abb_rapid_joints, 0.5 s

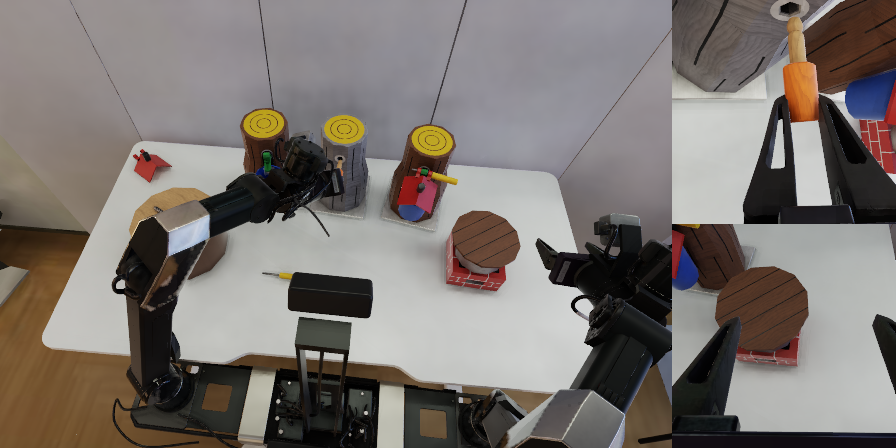R joints -36 66 -71 41 36 -18, 232 -379 282, 88 8 -48, 5 -100 -7, 83. L joints -40 110 -92 15 8 -42, 396 26 196, 71 -42 -57, -12 -86 49, 19. Camera -154 -17 865, 55 4 -83, 10 -99 3
T_ROB_R: MoveAbsJ [-36.0,66.2,-70.6,40.8,35.6,-18.5], vmax, fine, tool0;
T_ROB_R: g_MoveTo 83.2;
T_ROB_L: MoveAbsJ [-40.2,110.3,-91.8,15.1,8.4,-42.1], vmax, fine, tool0;
T_ROB_L: g_MoveTo 18.7;

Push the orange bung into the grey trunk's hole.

T_ROB_R: g_MoveTo 83.9;
T_ROB_L: MoveAbsJ [-38.9,112.8,-95.9,17.4,7.5,-41.5], vmax, fine, tool0;
T_ROB_L: g_MoveTo 0.0;
